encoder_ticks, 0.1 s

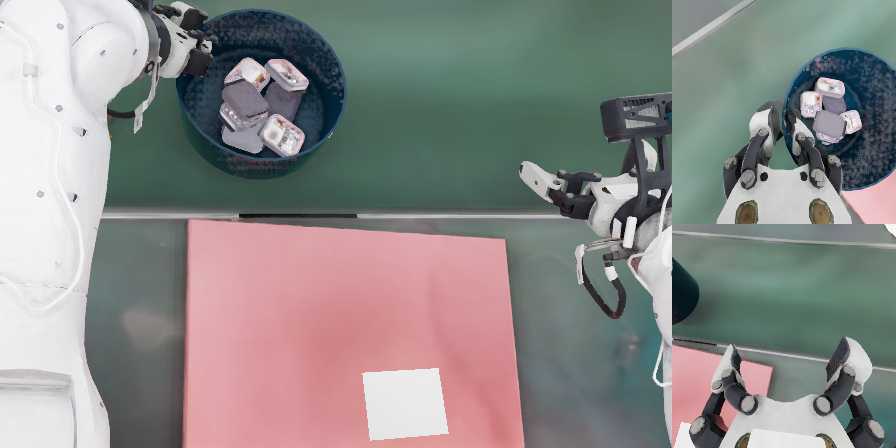R joints -89 -74 90 -126 -74 2 63, 456 -240 143, 81 12 -58, 14 -99 -1, 120. L joints 46 -80 -80 -66 59 -34 -61, 604 146 99, 48 -52 -71, -64 -75 13, 6. Camera 130 226 874, 32 -25 -92, -8 -97 23
1030,1202,3075,612,1206,2071,2761,120,2570,1137,1136,1302,2724,1660,1349,6

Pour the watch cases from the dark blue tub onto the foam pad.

1030,1202,3075,612,1206,2071,2761,120,2566,1138,1132,1294,2721,1663,1344,0
